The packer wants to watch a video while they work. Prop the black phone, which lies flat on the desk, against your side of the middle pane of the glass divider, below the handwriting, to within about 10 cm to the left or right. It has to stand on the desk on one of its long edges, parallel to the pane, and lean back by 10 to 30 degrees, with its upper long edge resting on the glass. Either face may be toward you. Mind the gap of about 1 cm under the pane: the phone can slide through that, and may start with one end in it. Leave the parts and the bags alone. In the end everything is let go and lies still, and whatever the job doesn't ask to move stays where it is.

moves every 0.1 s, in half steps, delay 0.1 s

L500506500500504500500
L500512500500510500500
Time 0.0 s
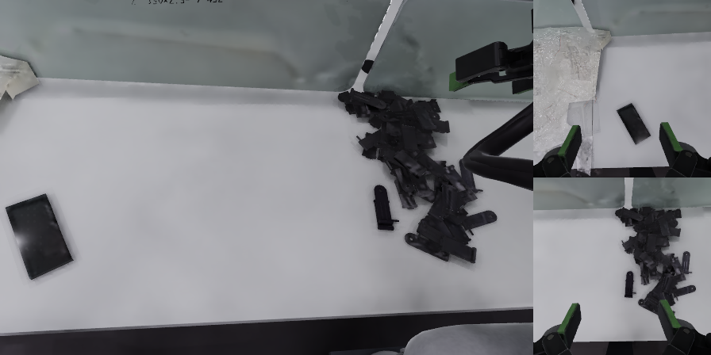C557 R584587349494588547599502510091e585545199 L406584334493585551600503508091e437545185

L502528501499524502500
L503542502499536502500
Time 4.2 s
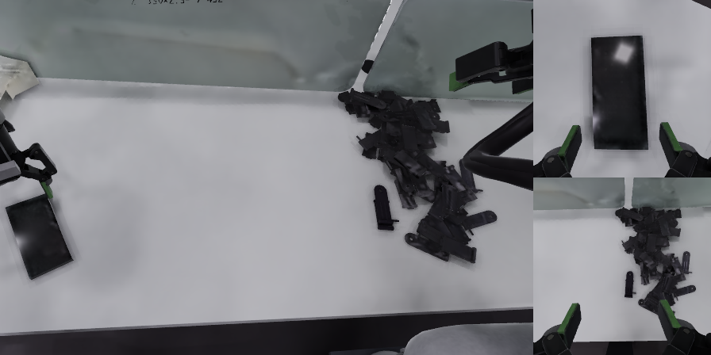C557 R584587349494588547599502510091e585545199 L410678332523590463415500447091e375541268

L521546480
L522540486504494501500
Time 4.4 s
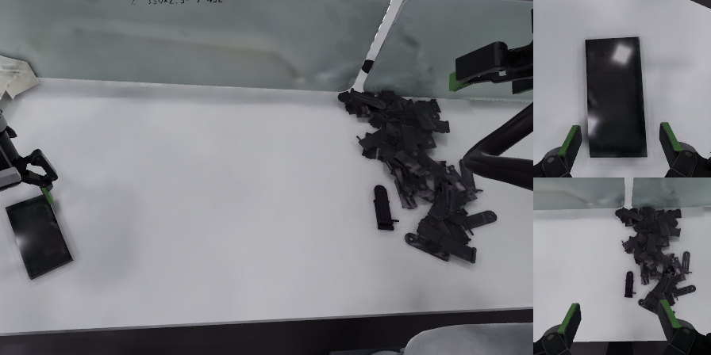C557 R584587349494588547599502510091e585545199 L410681330523590462414500448091e374542269

L523532491504494501500
L518520498504492501500
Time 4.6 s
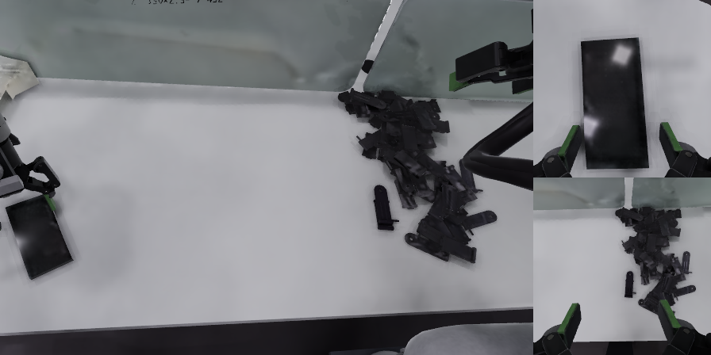C557 R584587349494588547599502510091e585545199 L411684329523590462414500449091e373544269

L515512503503492502500
L511506505505492503500
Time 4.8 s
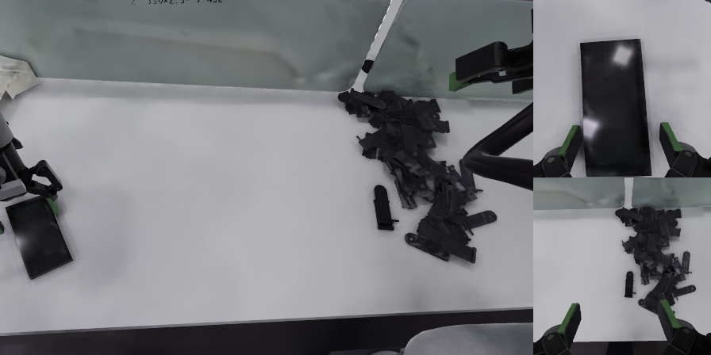C557 R584587349494588547599502510091e585545199 L411685328523589462414500449091e372544270

L511504505505492503500
L511504505505492503500
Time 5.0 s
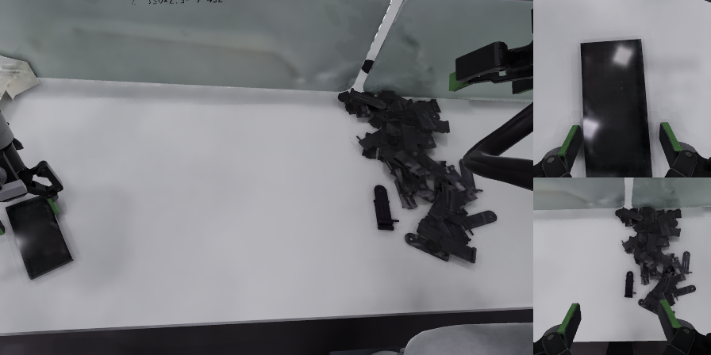C557 R584587349494588547599502510091e585545199 L411685328523589462414500449091e372545270

L509504504505492503500
L509504501503494502500
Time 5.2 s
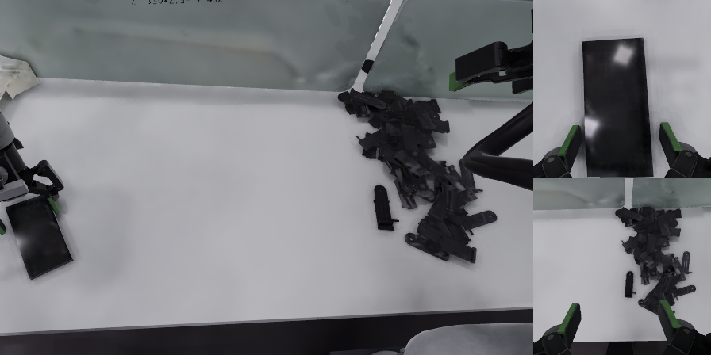C557 R584587349494588547599502510091e585545199 L412686329523590463415501448091e372545270

L506502499
hold
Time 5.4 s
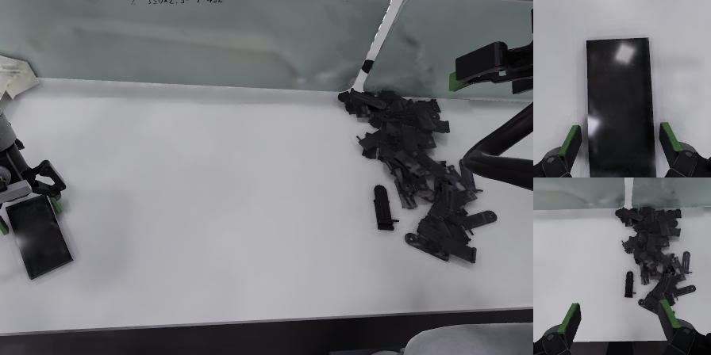C557 R584587349494588547599502510091e585545199 L413686329524590464416501447091e372545270

hold
L496498499
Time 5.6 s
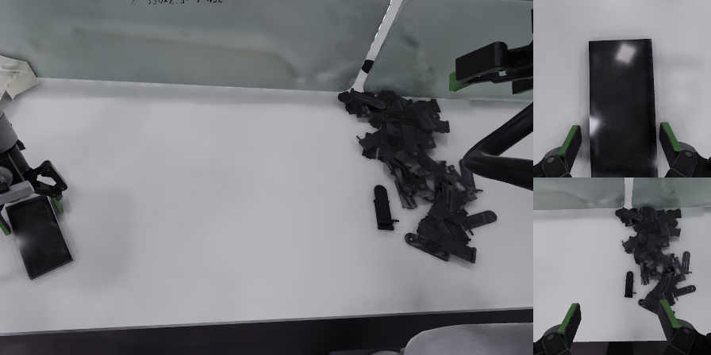C557 R584587349494588547599502510091e585545199 L413686329524590464416501446091e372545270

L494498498
L494498498
L494498498
L496498499
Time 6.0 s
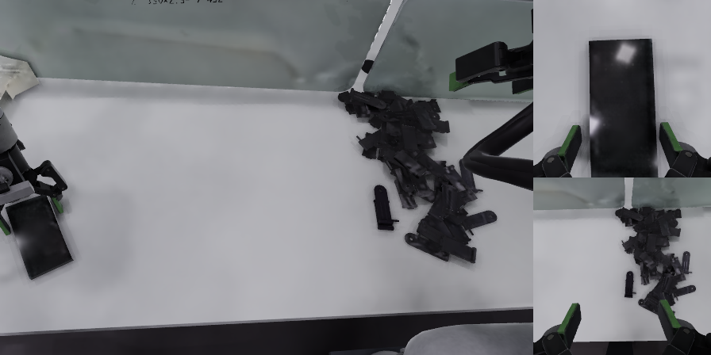C557 R584587349494588547599502510091e585545199 L413686329524590464416501446091e372545270

L497498498
hold
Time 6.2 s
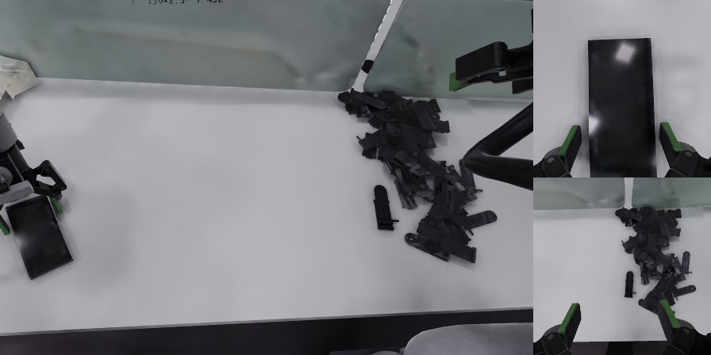C557 R584587349494588547599502510091e585545199 L413686329523590464416500446091e372544270

hold
hold
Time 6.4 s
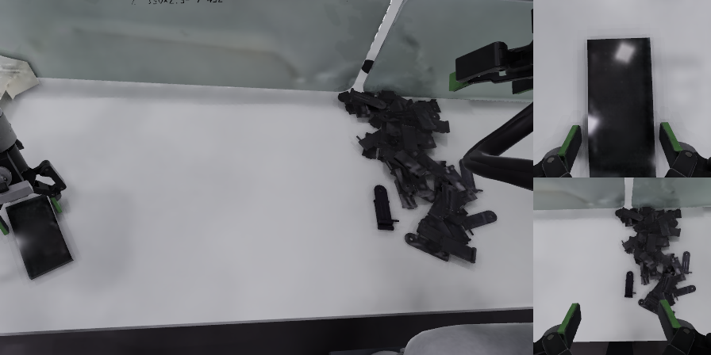C557 R584587349494588547599502510091e585545199 L413686329523590464416500446091e373544270

hold
L500500500500500500460
L500500500500502500460
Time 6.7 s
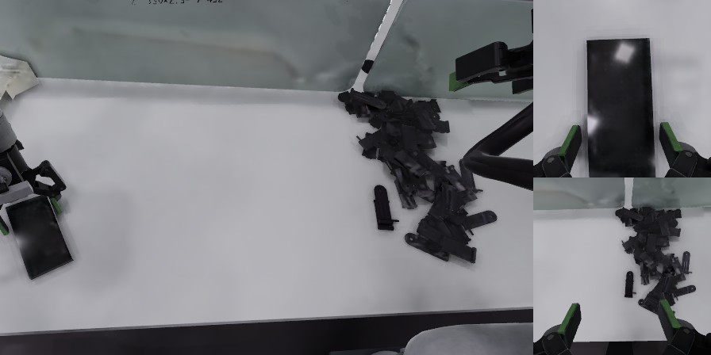C557 R584587349494588547599502510091e585545199 L413686329523590464416500446090e373544270

L500500500500502500460
L500500500500502500460
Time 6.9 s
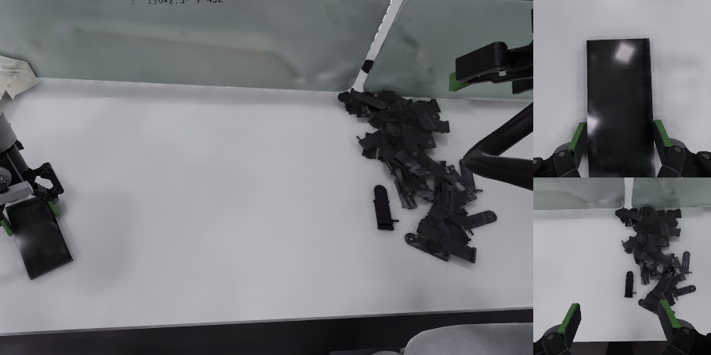C557 R584587349494588547599502510091e585545199 L413686329523590464416500446076e373544270

L500500500500500500460
L500500500500500500460
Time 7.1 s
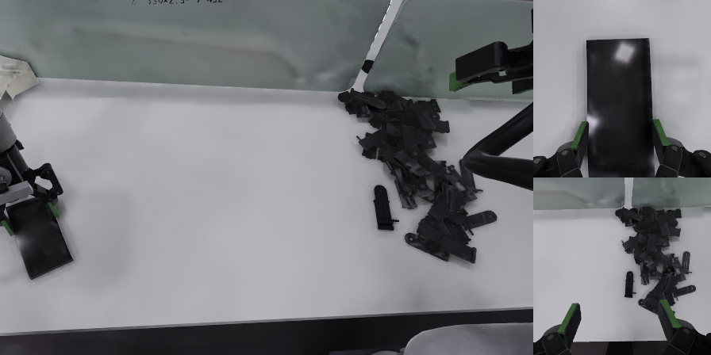C557 R584587349494588547599502510091e585545199 L413686329523590464416500446075e373544270

L500500500500500500460
hold
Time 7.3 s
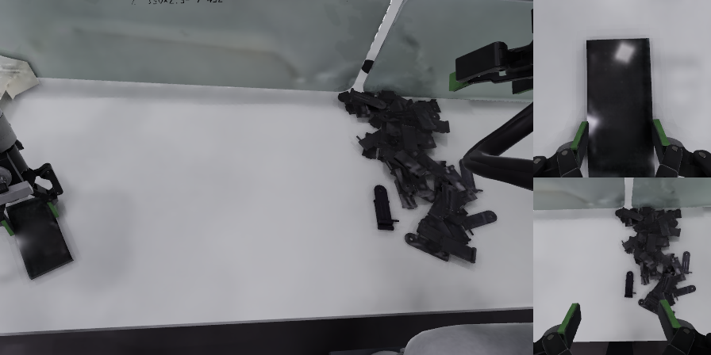C557 R584587349494588547599502510091e585545199 L413686329523590464416500446075e373544270

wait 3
R497502501 L500492500
R493504503 L502484501
R484508506498502503500 L503468502498498499490
R474512509497504505500 L507452504496496499490
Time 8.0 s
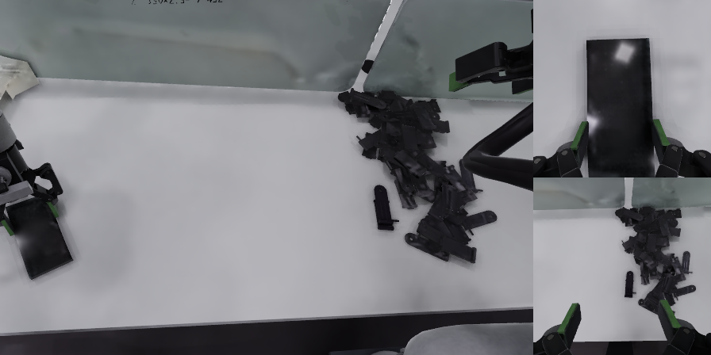C557 R584587349494588547599502510091e585545199 L413686329523590464416500446075e373544270

R457518517494506508500 L512446508492490502490
R446522524493508510500 L519444511487484501490
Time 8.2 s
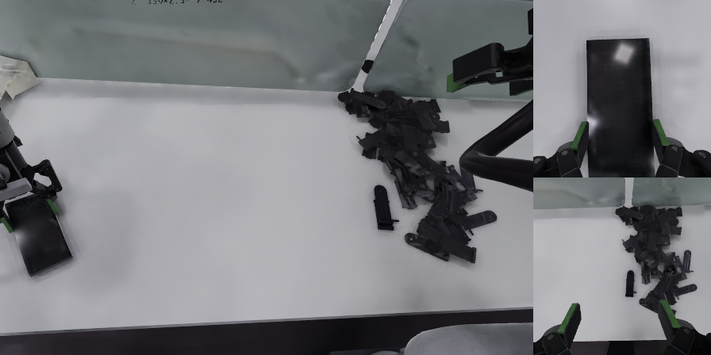C557 R583588349493588546600503509091e585544200 L413683330523591465416501445075e373543268

R432528529493510514500 L527450518482476502490
R425534534492512516500 L534456525477470502490
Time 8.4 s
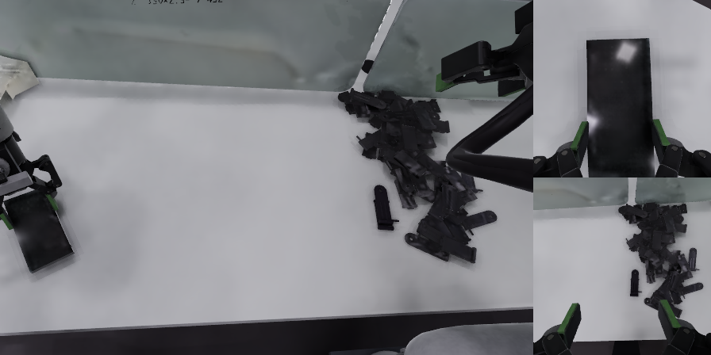C557 R579590350492589545600505507091e586542201 L414680330524590464418499443075e374542268

R415538537489512519460 L542460535472462503490
R410540541488514518460 L550462543469458503490
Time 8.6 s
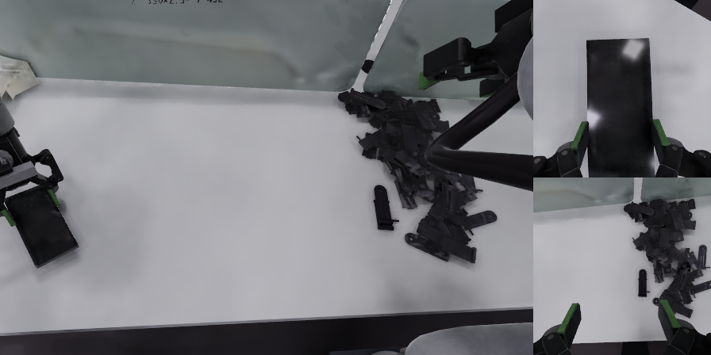C557 R574592352490589544600509505090e586539204 L415678331526589463422496437075e375542268

R407542542487514520463 L558462550467454502490
R406540543487514520474 L563464554466452501490
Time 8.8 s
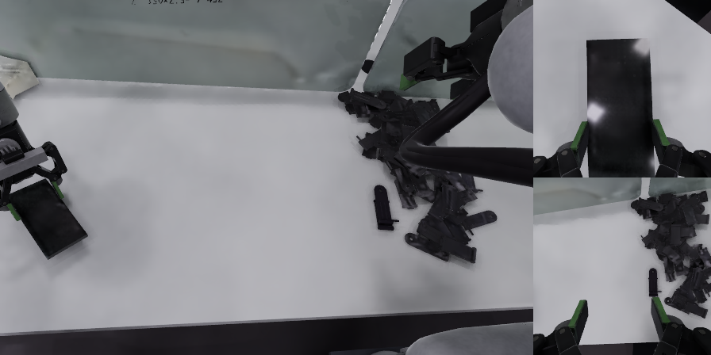C557 R568596354487590541599513501072e586536208 L418676334528587460429491430075e375542271

R407536546487514520484 L565466553464450500490
R406536548487514520494 L565466553463448497490
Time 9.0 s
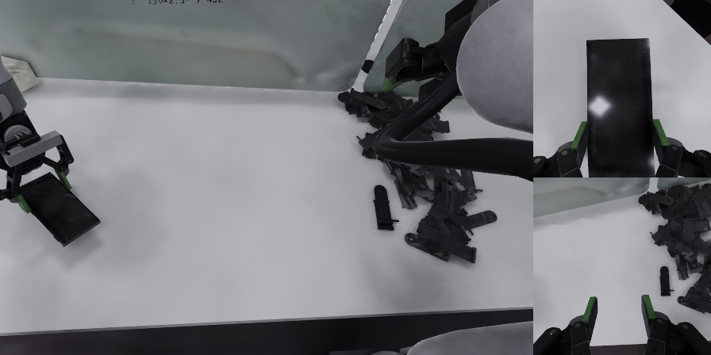C557 R562599356485591539598518498054e586533213 L421673337531585458438485423075e376543274

R406536548487516520500 L565466553462448496490
R404536547487516520500 L565466553462448496490
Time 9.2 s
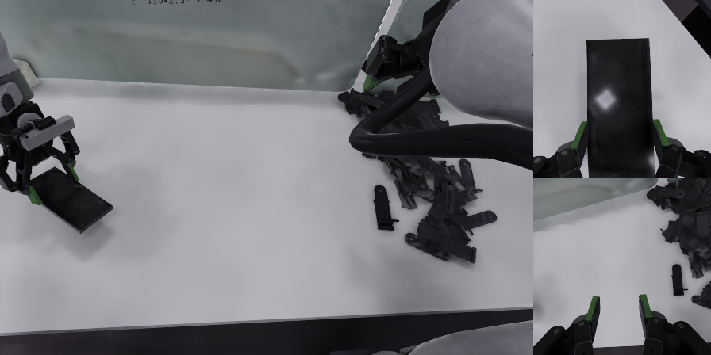C557 R555602359482591537597522494051e586529218 L425672341535583456448479417075e377544277

R404536547487516520500 L565466553462448496490
R403536548487516520500 L568466553462448496490
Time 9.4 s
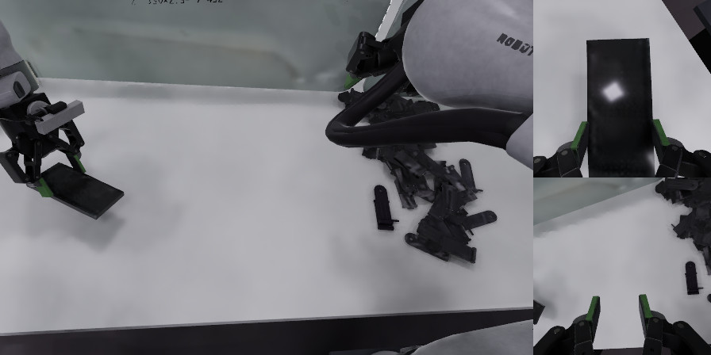C557 R549605361479591535596526490050e586526224 L428670344540580455459472413075e377546280

R403536548487514520500 L568464553462448496490
R403538548485514519500 L568462553462448496490
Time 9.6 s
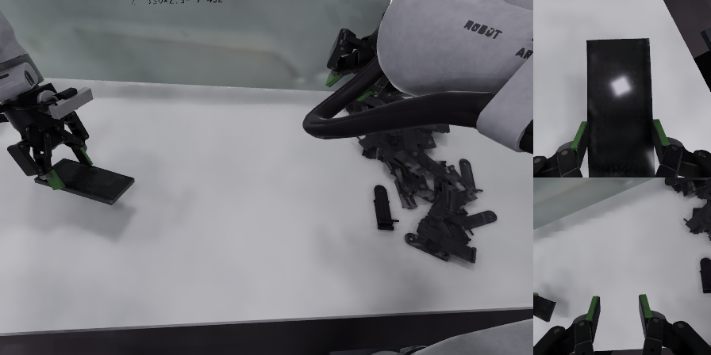C557 R543608364476591533594530486050e585523230 L432668347545578455470466411075e377547282

R403538548485516519500 L565462553462450496490
R403538548487516520500 L565462553462450496490
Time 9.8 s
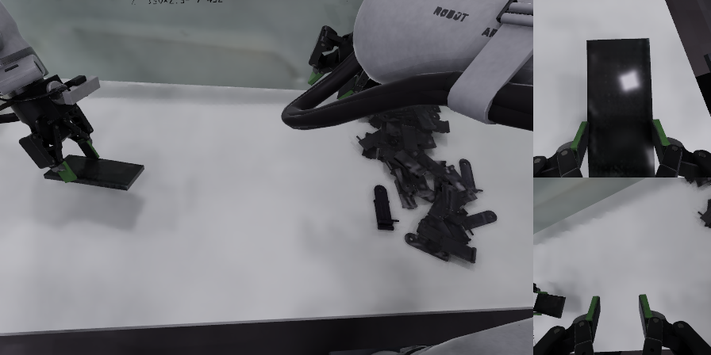C557 R536611366473591530592533482050e584521237 L436666351550575456482459410075e377549284

R403540548487516520500 L565460553460450495490
R401540547486516522500 L568460553460450495490
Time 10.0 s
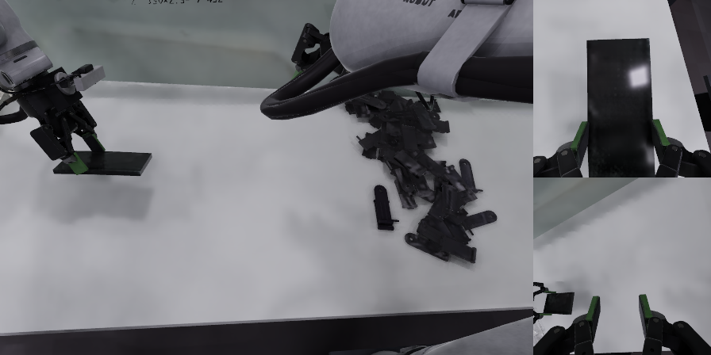C557 R530614369470591528590537477050e582519243 L440664354554572457494453412075e377550286

R401540547486516522500 L567460554462450496490
R402538550487516520500 L567460554462450496490
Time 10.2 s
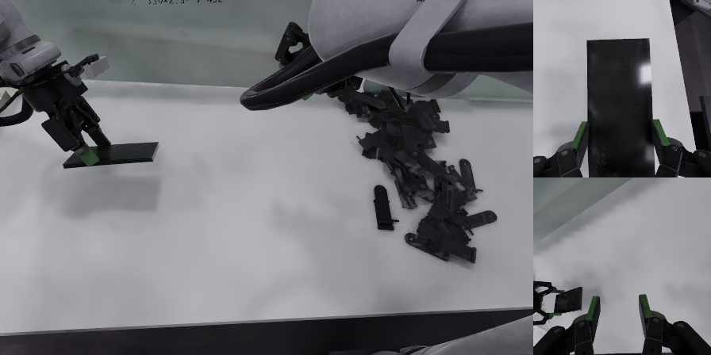C557 R524617371467590526588540473050e580518250 L443662357559569459505446416075e377551288

R402538550487516520500 L566462556464450496490
R402540550487516520500 L567464559464448496490
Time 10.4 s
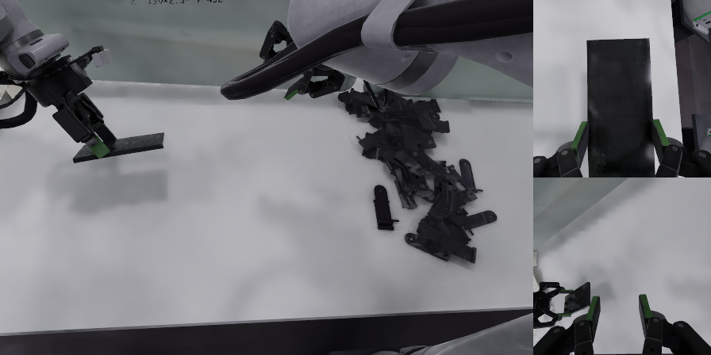C557 R517620374463590524585543469050e578518257 L447660360563567461515440422075e378551289

R400540549487516520500 L567466562464448496490
R400540549487516520500 L569466563466448497490
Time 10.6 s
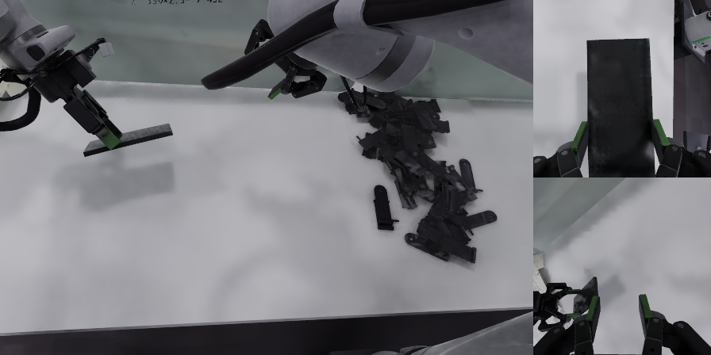C557 R511623376460589523581546465050e576518263 L450658363567565464524434429075e378551289

R400540549487516520500 L568464564466448497490
R402540550487516520500 L568464564466448497490
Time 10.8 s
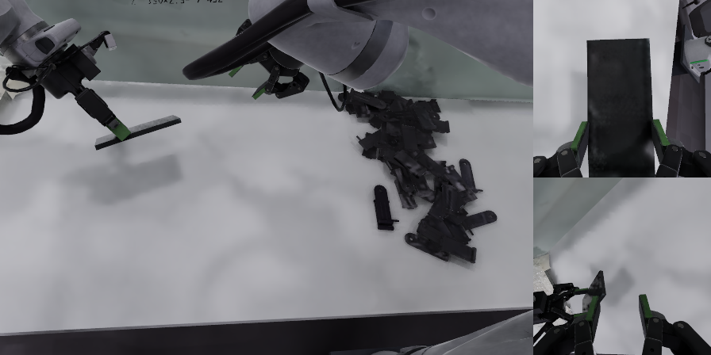C557 R506626378458588522579548461050e574518268 L453657366570563466531431435075e379552290

R407538549488516518500 L566462563466448497490
R411536547489516519500 L565460560468450498490
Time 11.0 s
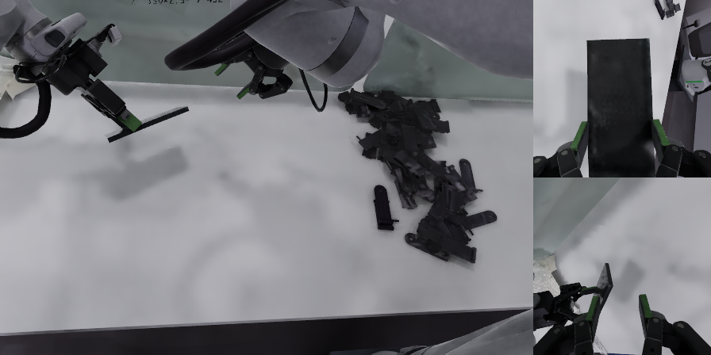C557 R498630381454586520575550456050e570520275 L458655370574561472541426447075e380552291

R421532543492514516500 L562460555471454497490
R428528539493512514500 L559462549472458498490
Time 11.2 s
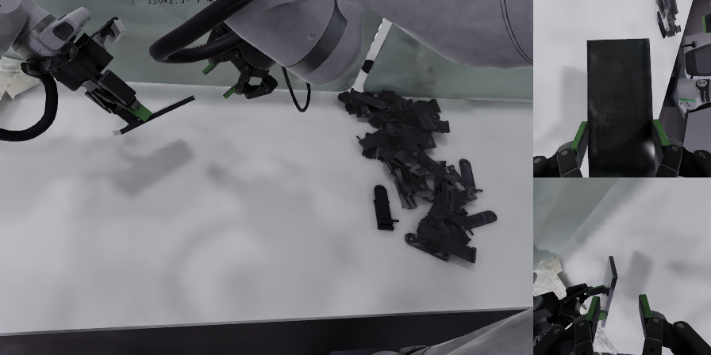C557 R492633383451585519571552452050e567521281 L461653374577560477547423458075e380551292

R436528534494510513500 L552466542475464498490
R440528532495508511500 L545470533479468498490
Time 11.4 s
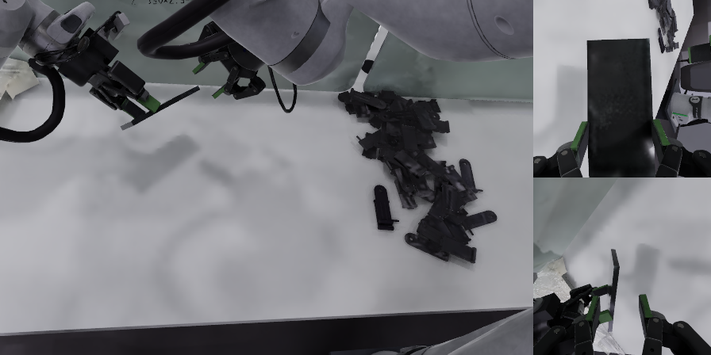C557 R488635385449584518568553449050e565523285 L464652377579559481551421467075e381551292

R445534528497506508500 L538474526482476498490
R448540528498504506500 L532476521487480498490
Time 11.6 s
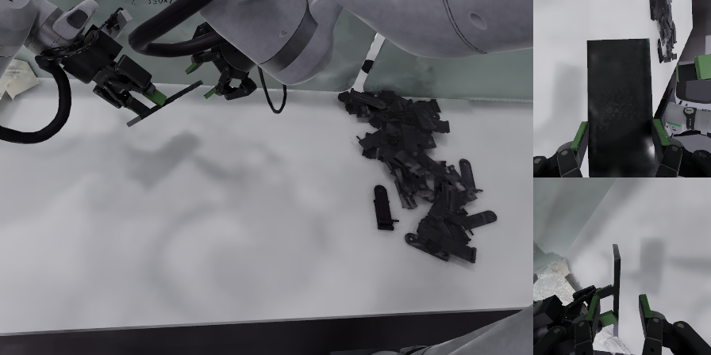C557 R485637386448583518567553447050e563524287 L466651379580558483553420472075e382551293

R455542525 L526478515489486498490
R460540524 L521480512492490497490
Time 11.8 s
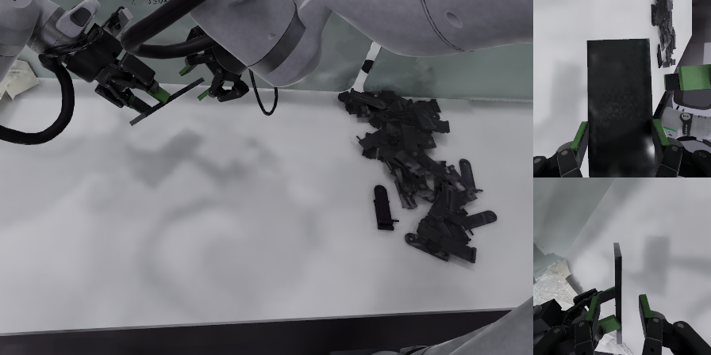C557 R481641388447583517565553446050e561526291 L467650380580558485555419478075e382551293

R469530521 L521482509495492497490
R475518519 L519482508495494497490
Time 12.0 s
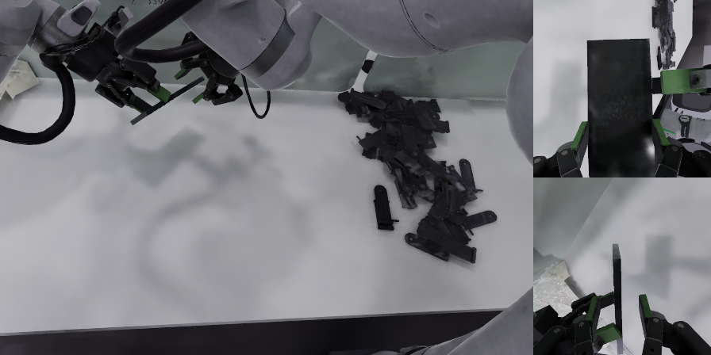C557 R479644388447583517565553445050e559528294 L467650381580558486555419479075e383550293

R481506514 L519482508496494495490
R485498512 L519482508496494495490
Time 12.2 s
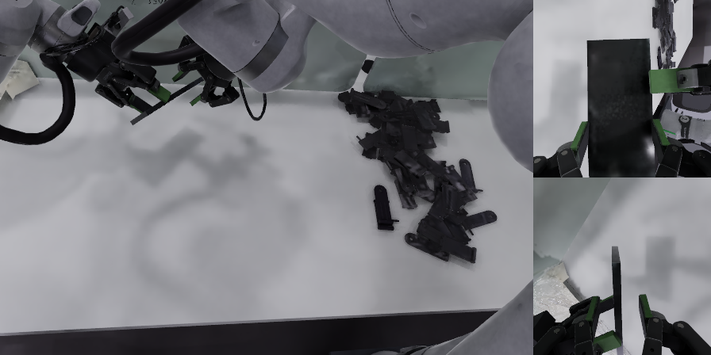C557 R478646389447583517565553445050e558529296 L468650381580558486555419480075e383550293

R489496509 L516484508498496496490
R492494509 L511490505
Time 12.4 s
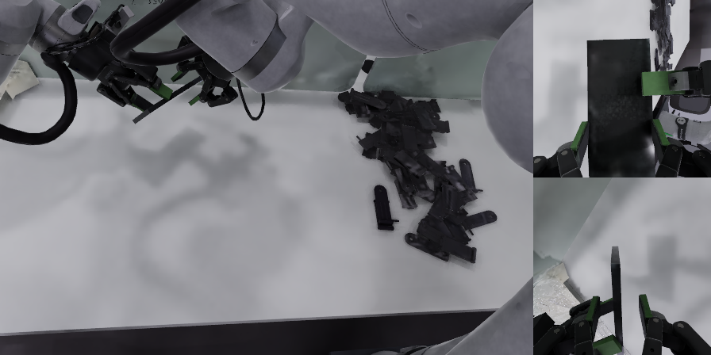C557 R477646390447583517565553445050e558530296 L469649381581557486554418481075e383550293

R493496507 L507496504
R493496507
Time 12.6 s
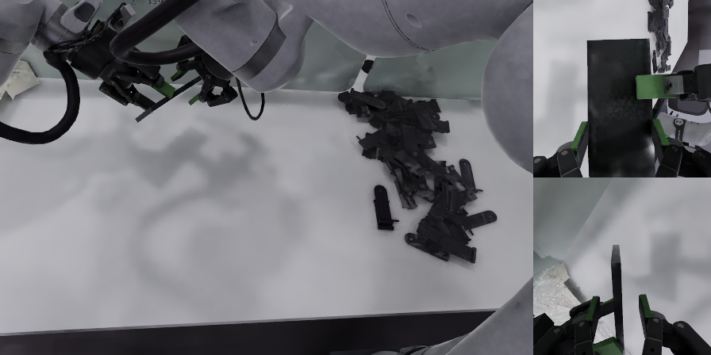C557 R477646390446583517565553445050e558530296 L470648381581557487554418482075e384550293

R494498506
R495498504
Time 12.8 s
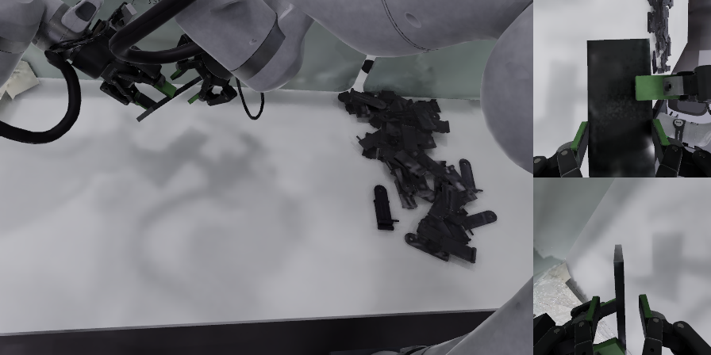C557 R477646390446582517564554446050e558530296 L470648382581557487554418482075e384549293

R496500502
hold
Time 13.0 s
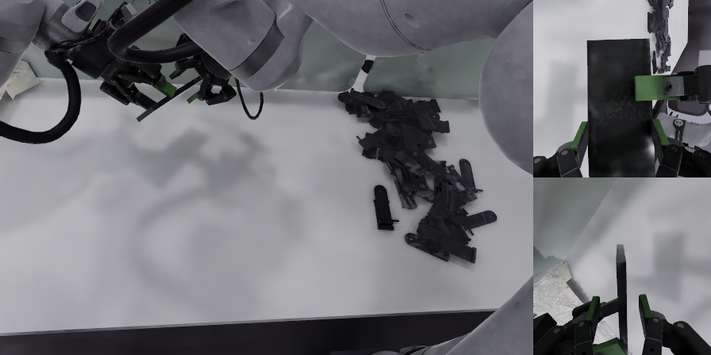C557 R476646390446582518564554446050e558530297 L470648382581557487554418482075e384549293

hold
hold
